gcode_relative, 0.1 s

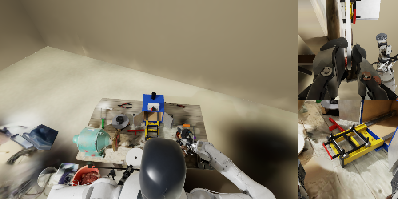R 411 -129 201, 48 87 -15, 88 -48 1, 119. L 201 166 28, 94 -35 0, 0 -1 100, 5. Camera -42 31 1106, 65 4 -76, 9 -100 2

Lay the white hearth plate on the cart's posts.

T1 G91 G1 X-0.4 Y0.1 Z-0.2 A0.0 B0.0 C0.0 S119.7
T2 G91 G1 X11.3 Y-5.9 Z7.6 A-0.1 B-0.5 C0.0 S0.0
